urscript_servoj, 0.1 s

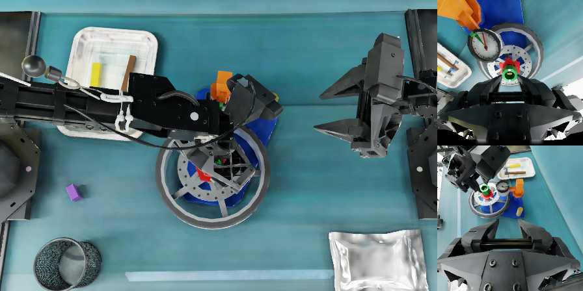R joints -13 -35 57 5 19 -5, 69 -165 180, 16 73 -67, 98 -22 0, 51. L joints 0 20 -2 0 72 -50, -3 24 117, -1 0 -100, -67 -75 1, 39. Camera -163 5 775, 28 1 -96, 0 -100 -1
servoj([-0.2255, -0.6080, 1.0033, 0.0866, 0.3313, -0.0937]) # right
rq_move(68) # right
servoj([-0.0020, 0.3521, -0.0394, -0.0084, 1.2555, -0.8661]) # left
rq_move(113) # left

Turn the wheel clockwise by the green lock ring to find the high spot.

rq_move(66) # right
servoj([0.0010, 0.3642, -0.0479, -0.0072, 1.2522, -0.6733]) # left
